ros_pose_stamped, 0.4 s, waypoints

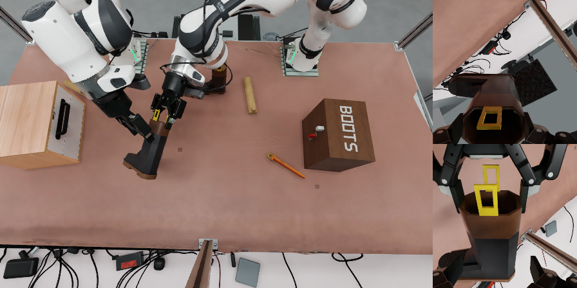R 628 -198 379, 38 31 -87, 46 76 47, 88. L 574 -160 354, 89 -33 -32, 45 76 46, 75. Camera 836 32 936, -32 -1 -95, -2 100 0
right_pose: {position: {x: 0.6279, y: -0.1983, z: 0.3788}, orientation: {x: 0.278, y: 0.926, z: 0.210, w: 0.143}}
right_gripper: {position: 0.0879}
left_pose: {position: {x: 0.5736, y: -0.1600, z: 0.3544}, orientation: {x: 0.341, y: 0.738, z: 0.046, w: 0.581}}
left_gripper: {position: 0.0750}

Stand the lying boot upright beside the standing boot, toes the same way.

right_pose: {position: {x: 0.6101, y: -0.2097, z: 0.3981}, orientation: {x: 0.273, y: 0.928, z: 0.212, w: 0.138}}
right_gripper: {position: 0.0888}
left_pose: {position: {x: 0.5569, y: -0.1195, z: 0.3509}, orientation: {x: 0.269, y: 0.822, z: 0.027, w: 0.502}}
left_gripper: {position: 0.0344}
